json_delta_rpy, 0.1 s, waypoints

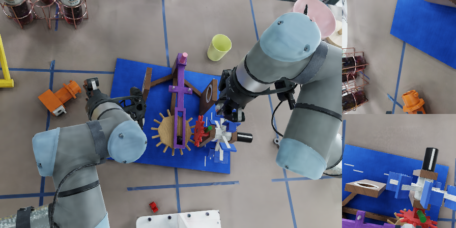R 382 -81 246, 0 -1 -100, -100 -4 0, 23. L 465 259 138, 64 30 -70, -70 -14 -70, 36. Camera 152 199 850, 32 -22 -92, -8 -98 20

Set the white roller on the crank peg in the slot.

{"right": {"position": {"x": -44.1, "y": 73.9, "z": -40.0}, "rotation": {"roll": 0.4, "pitch": 0.0, "yaw": -11.4}, "grip": 0.01}, "left": {"position": {"x": -10.0, "y": 49.0, "z": -46.0}, "rotation": {"roll": -9.8, "pitch": -3.2, "yaw": 20.1}}}
